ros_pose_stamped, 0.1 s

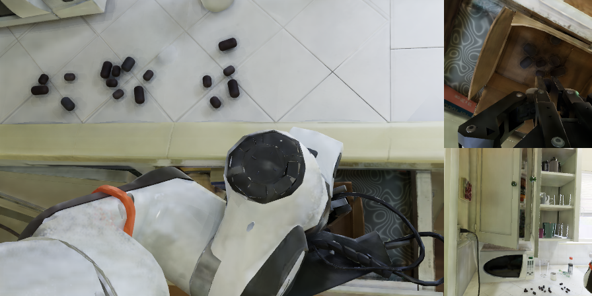R 327 -285 -70, 0 0 -100, 3 100 0, 12. Camera 174 -311 711, 38 11 -92, -35 -90 -26
pose: {position: {x: 0.3267, y: -0.2845, z: -0.0704}, orientation: {x: 0.015, y: 1.000, z: -0.001, w: 0.000}}
gripper: {position: 0.0121}

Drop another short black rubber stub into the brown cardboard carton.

pose: {position: {x: 0.3264, y: -0.2843, z: -0.0705}, orientation: {x: 0.015, y: 1.000, z: 0.000, w: 0.000}}
gripper: {position: 0.0033}
